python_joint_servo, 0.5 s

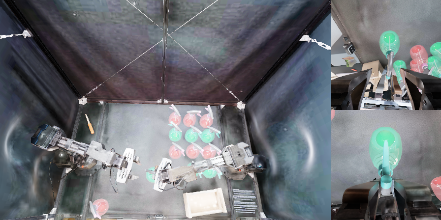R joints 17 17 -19 -13 75 -144, -101 31 219, 13 33 -94, -95 30 -3, 10. L joints -17 -16 10 4 72 172, -96 115 284, -6 -40 -92, 98 -18 1, 50. Camera -229 8 1245, 44 -2 -90, 2 -100 3
right.servo_j([0.303, 0.292, -0.333, -0.224, 1.318, -2.519])
right.gripper.move(0.010)
left.servo_j([-0.303, -0.279, 0.170, 0.064, 1.262, 3.003])
left.gripper.move(0.050)

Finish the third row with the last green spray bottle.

right.servo_j([0.364, 0.112, -0.073, -0.320, 1.319, -2.144])
right.gripper.move(0.000)
left.servo_j([-0.672, -0.450, 0.332, 0.129, 1.342, 2.905])
left.gripper.move(0.052)
